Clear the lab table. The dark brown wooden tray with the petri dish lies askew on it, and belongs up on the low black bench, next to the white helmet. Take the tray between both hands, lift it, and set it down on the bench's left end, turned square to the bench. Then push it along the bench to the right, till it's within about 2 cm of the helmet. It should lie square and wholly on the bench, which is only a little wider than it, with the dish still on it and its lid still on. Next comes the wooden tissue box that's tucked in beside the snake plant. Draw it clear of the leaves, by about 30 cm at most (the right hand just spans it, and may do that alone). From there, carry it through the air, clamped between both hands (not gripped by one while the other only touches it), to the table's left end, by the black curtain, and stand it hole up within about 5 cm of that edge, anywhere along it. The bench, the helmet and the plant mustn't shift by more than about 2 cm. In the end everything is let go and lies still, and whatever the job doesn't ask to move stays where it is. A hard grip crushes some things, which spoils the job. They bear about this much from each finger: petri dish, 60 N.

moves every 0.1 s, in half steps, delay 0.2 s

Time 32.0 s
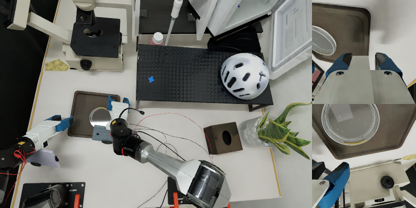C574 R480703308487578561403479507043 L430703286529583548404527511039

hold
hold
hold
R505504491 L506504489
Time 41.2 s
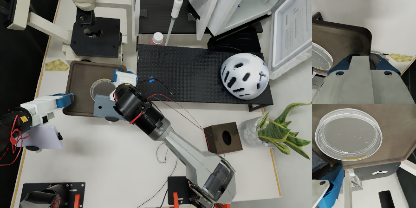C574 R487667322489582555402482507012 L441667298525587542403525504012

R502452507509500505490 L511462509512504497490
R498470506508498503490 L508476506507504498490
R498486503 L506490502
R496496502 L506498499
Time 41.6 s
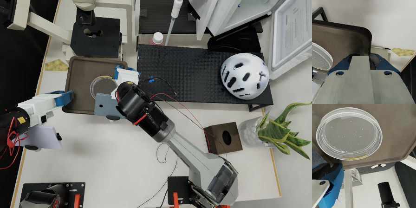C574 R488660323487580559402480506011 L442662299525585547404525506012

R494502501 L504502498
R493502502
R493502502
R494502501
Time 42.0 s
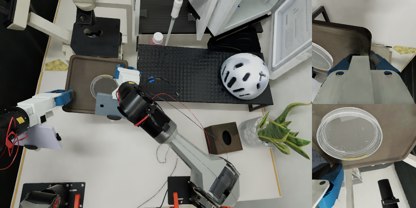C574 R489659323487579559402480506011 L442661299526584547404525508012

R494502501
R494502501
L504502498
L504502498
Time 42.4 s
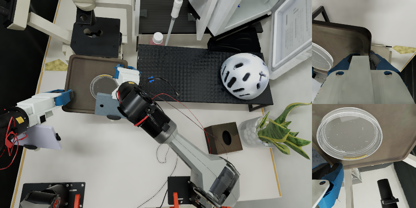C574 R488659324487579560402480505011 L442661300526584547404525508012

L504502498
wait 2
R504502498 L510502497
R512500494 L518502494
R532500489 L537500489
R547496486 L551498484
R562494486 L566496484502498501490
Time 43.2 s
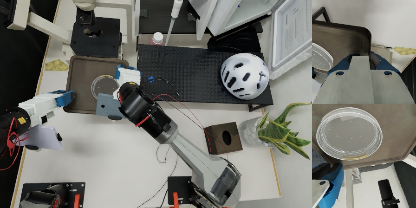C574 R491660323487579560402480505011 L445662298526585546404526507012

R572494486 L575494486
R578494488499500504490 L580494492504496501490
R585498493 L581496501504496501490
R561496497 L558496508506496502490
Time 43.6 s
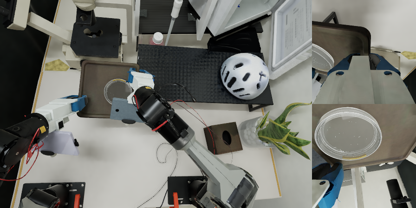C574 R502660320487579559402482503011 L457662294526585545404526506011

R560494505499500507491 L556494516506498502490
R568494508499500507491 L562492521508498503490
R555494508 L551492523508498503490
R560494512 L557494528508496503490
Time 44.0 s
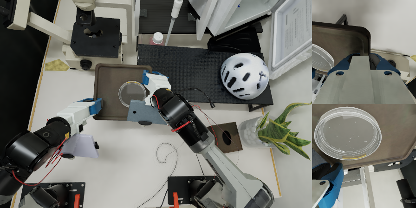C574 R513661320486580558402481502011 L469663293526585545404526505011

R568496518 L562494534508496503490
R556496514 L551494533508498503490
R558500518 L553498537506498502490
R563500524499502504491 L559500542508498503490
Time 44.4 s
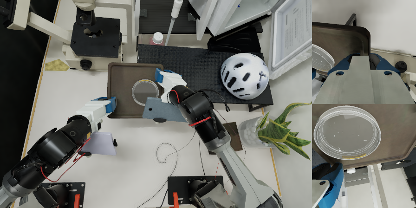C574 R524661323485580558402481501011 L480663295525585546404526504011

R551498520 L547498540508496503490
R554500525 L552498544508496503490
R559502532501500506491 L554502551508498503490
R546502526499500507491 L541502545508498503490
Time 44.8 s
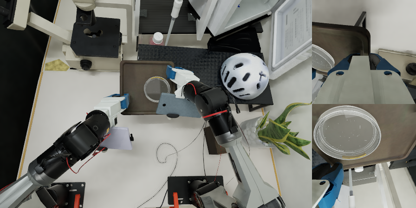C574 R533662327485580559402481501011 L489664299525585546404527504011

R545506531498500506491 L543506549506496505490
R548508539 L548506556506496505490
R555508546 L553506562506496505490
R554508545499500507491 L550508563508496503490
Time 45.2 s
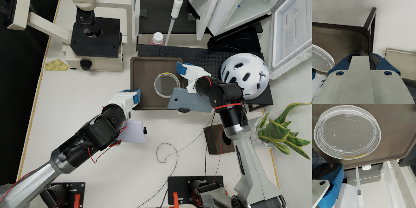C574 R543663333485579559402481500011 L499666305525585546404527503011

R546508542499500507491 L542508559506496505490
R540508540498500506491 L538506558506496505490
R531508532498500506491 L527506552506496505490
R523512526497500508491 L519510546506498505490
